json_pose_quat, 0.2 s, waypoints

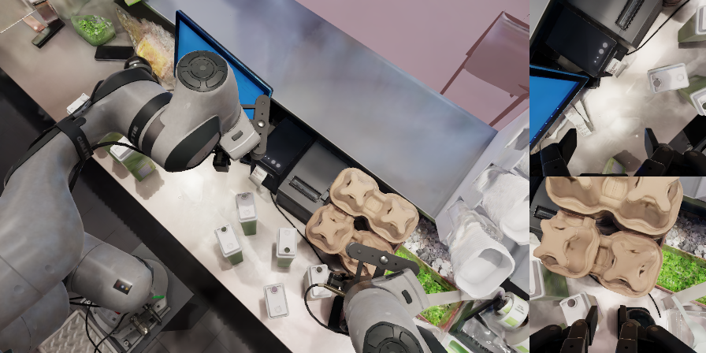R 354 -117 313, 35 13 -93, 38 -92 2, 28. L 381 289 365, 12 11 -99, -79 -59 -17, 76. Camera 155 -29 1106, 28 26 -92, 67 -74 0
{"right": {"position": [0.354, -0.117, 0.313], "rotation": [0.030, -0.962, -0.194, -0.190], "gripper": 0.028}, "left": {"position": [0.381, 0.289, 0.365], "rotation": [0.077, -0.891, 0.445, -0.031], "gripper": 0.076}}

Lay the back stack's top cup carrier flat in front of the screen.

{"right": {"position": [0.335, -0.185, 0.305], "rotation": [0.026, -0.973, -0.133, -0.189]}, "left": {"position": [0.407, 0.222, 0.371], "rotation": [0.079, -0.865, 0.495, -0.030]}}
